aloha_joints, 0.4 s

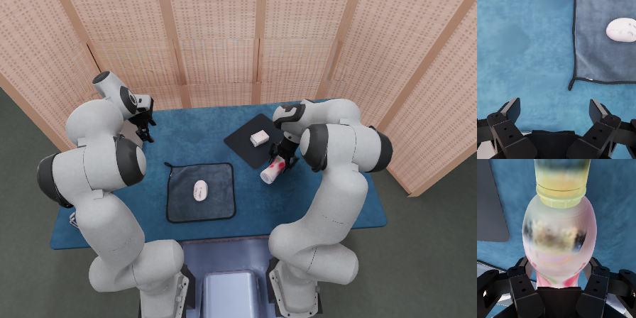R joints -26 23 19 -124 14 118 -17, 451 -243 78, -39 39 -84, -71 -70 0, 60. L joints 10 13 1 -115 -20 123 66, 577 298 213, 0 -28 -96, -100 0 0, 85. Camera -183 -26 1176, 53 -3 -85, -6 -100 0
[0.167, 0.218, 0.012, -2.012, -0.341, 2.152, 1.161, 1.00, -0.461, 0.409, 0.324, -2.157, 0.240, 2.064, -0.291, 0.70]

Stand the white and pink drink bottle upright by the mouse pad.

[0.167, 0.218, 0.012, -2.012, -0.341, 2.152, 1.161, 1.00, -0.333, 0.160, 0.314, -2.444, 0.005, 2.440, 0.118, 0.24]
